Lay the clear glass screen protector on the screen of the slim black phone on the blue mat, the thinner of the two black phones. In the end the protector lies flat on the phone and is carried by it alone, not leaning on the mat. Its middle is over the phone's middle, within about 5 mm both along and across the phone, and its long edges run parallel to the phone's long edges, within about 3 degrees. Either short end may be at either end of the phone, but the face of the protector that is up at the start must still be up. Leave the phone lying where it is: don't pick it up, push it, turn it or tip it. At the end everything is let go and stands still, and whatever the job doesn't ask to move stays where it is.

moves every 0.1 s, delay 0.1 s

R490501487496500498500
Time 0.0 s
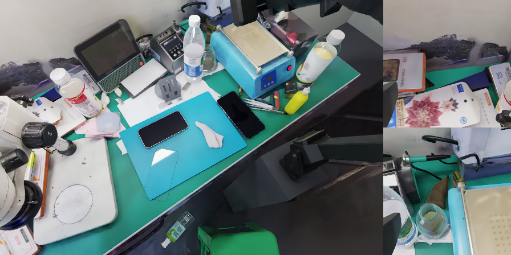C565 R535583367466566567589500546086 L400573301463555575589499545086

R479502473492500497500
R468503457488501495500
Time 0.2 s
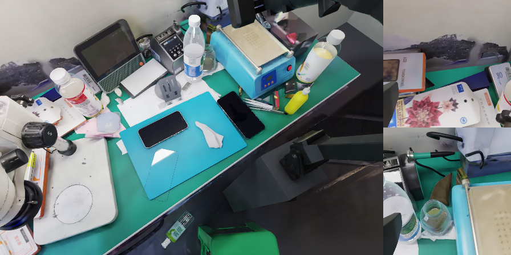C565 R533583363467569564588499547086 L400573301463555575589499545086

R462506449486501494500
R459509445484500493500
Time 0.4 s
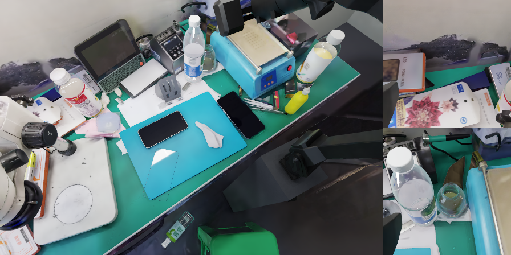C565 R524585351471578556589500546086 L400573302463555575589499545086

R460512445484501493500
R460516445484501493500
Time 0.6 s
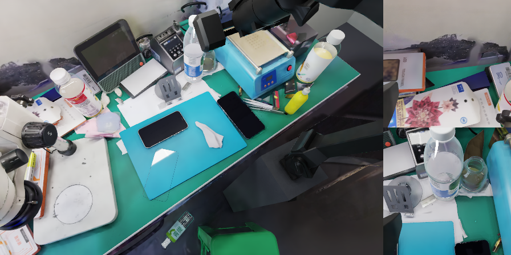C565 R518586343474583549589500546086 L400574302463555575589499545086

R461519446484501493500
R461522447484500493500
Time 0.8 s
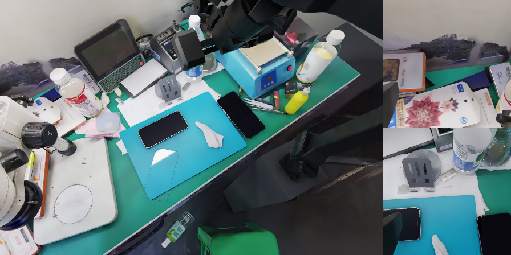C565 R508591329480591538590501545086 L400574302463555575589499545086

R461524447484500493500
R462529448483500493500
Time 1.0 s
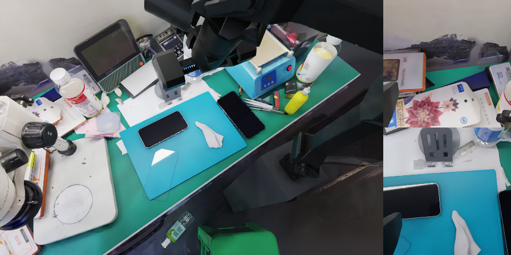C565 R502594321484594531589500545086 L400574302463555575589499545086

R463532449483500493500
R465536451484500493500
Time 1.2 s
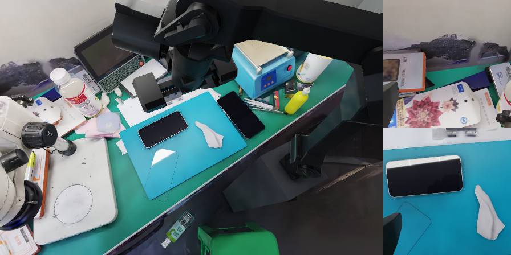C565 R493602308491598516590501544086 L400574302463555575589499545086

R467539454484501492500
R474538463487500494500
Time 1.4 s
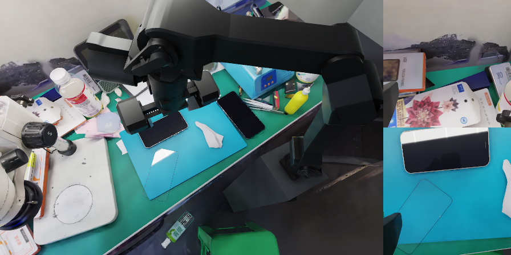C565 R487610298496600506590501544086 L400574302463555575589499545086

R479535472491500496500
R488526482495500498500
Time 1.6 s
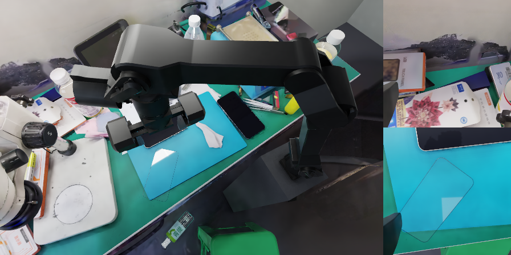C565 R483617292499600499590501544086 L400574302463555575589499545086

R493519490
R497509496
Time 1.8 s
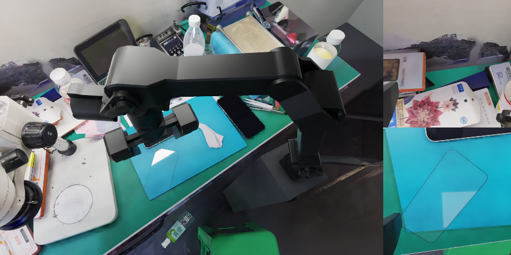C565 R481621290500600498590501543086 L400574302463555575589499545086

R499503499
hold
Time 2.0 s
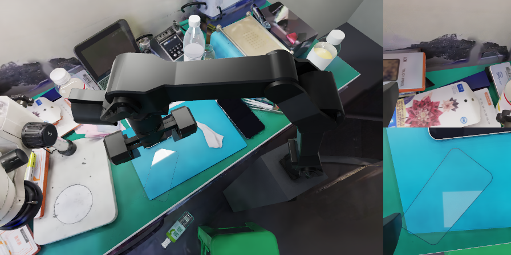C565 R481622290500600498590501544086 L400574302463555575589499545086

hold
R500507496500507500500
R500515493500513500500
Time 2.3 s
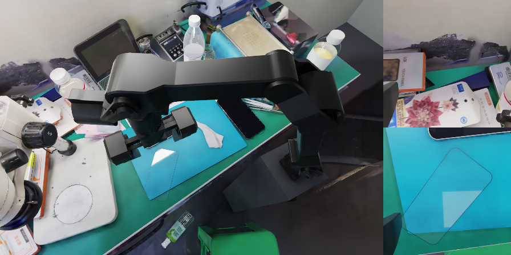C565 R481622290500600497591501542086 L400574302463555575589499545086

R502526491499520500500
R502532491499525501500
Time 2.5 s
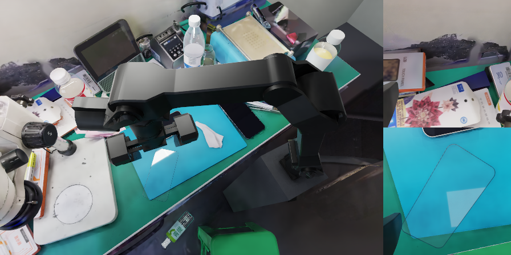C565 R482628287500600497596501529086 L400574302463555575589499545086

R502535492499527500500
R501534493499528500500
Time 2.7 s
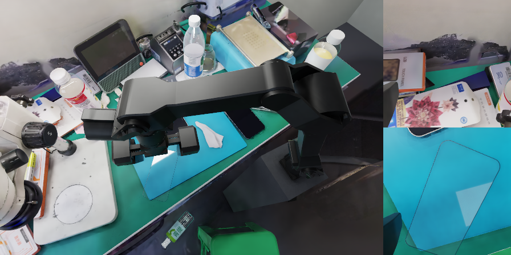C565 R482633286499600497599501514086 L400574302463555575589499545086

R501530495499523500500
R500526497499519500500
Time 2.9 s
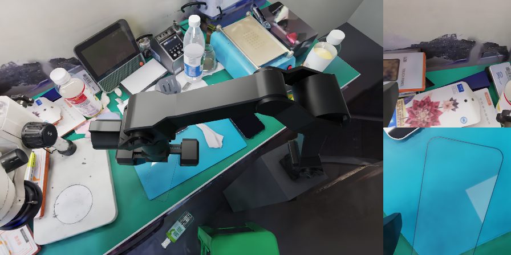C565 R482641285498600497600501492086 L400574302463555575589499545086

R500518499499511500500
R501514499500506500500
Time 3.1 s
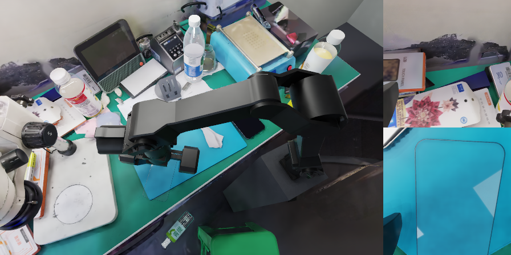C565 R482645285498600497598501482086 L400574302463555575589499545086

R501507499
R500503500
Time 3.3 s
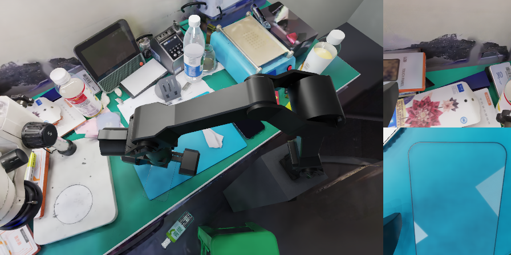C565 R482646285498600497598502481086 L400574302463555575589499545086

R499501500
hold
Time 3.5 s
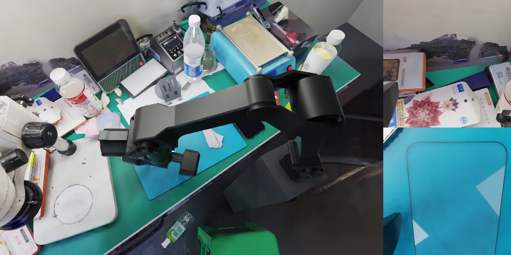C565 R482646285498600497598502481086 L400574302463555575589499545086

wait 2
R499501499500500500495
R498503498499500499495
R497504498
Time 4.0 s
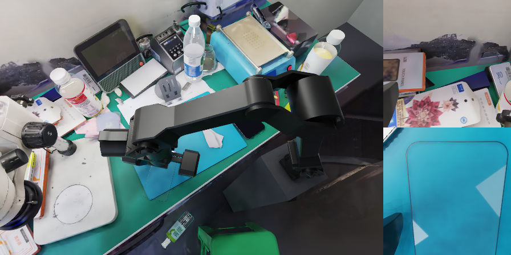C565 R482647285498600497598501481081 L400574302463555575589499545086

R497504498
R499502499
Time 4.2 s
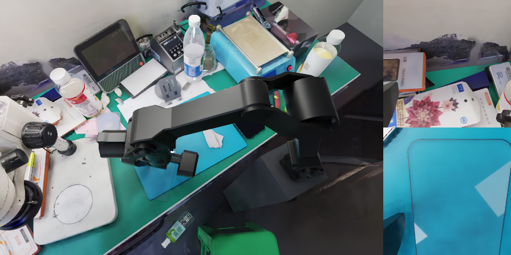C565 R481648284499600497598500481081 L400574302463555575589499545086

R499503499
R498504499
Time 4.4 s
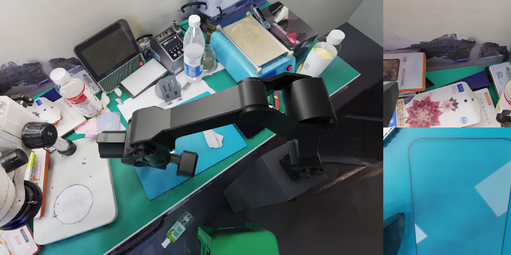C565 R481648284499600497598501482081 L400574302463555575589499545086

R498505499
R499504499
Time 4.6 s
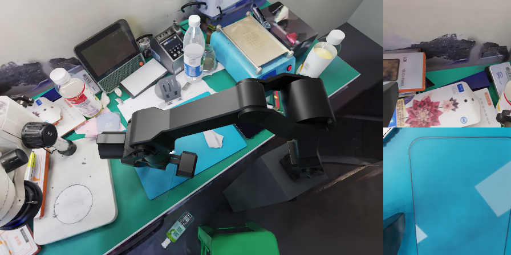C565 R481649284499600497598501482081 L400574302463555575589499545086

R499503499500500499500
R500504500
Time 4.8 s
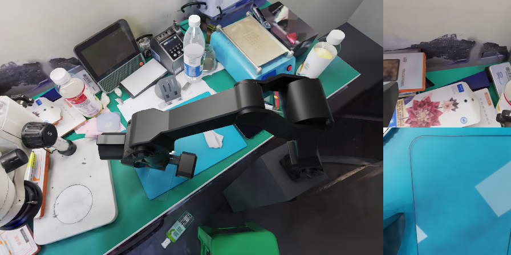C565 R481650284499600497598500482081 L400574302463555575589499545086

R500503500
R500504500
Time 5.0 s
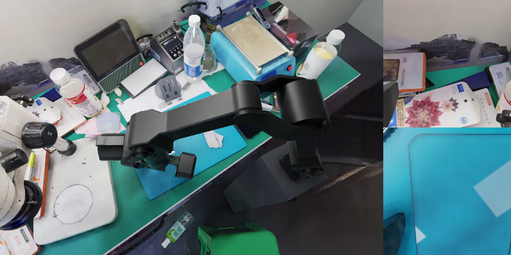C565 R481650284500600497598500482081 L400574302463555575589499545086

R501504500
R500500500
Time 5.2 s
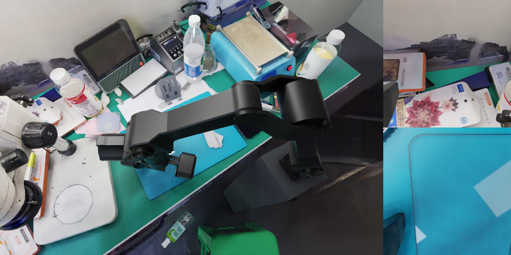C565 R481650284499600497598500482081 L400574302463555575589499545086

R500500500
hold
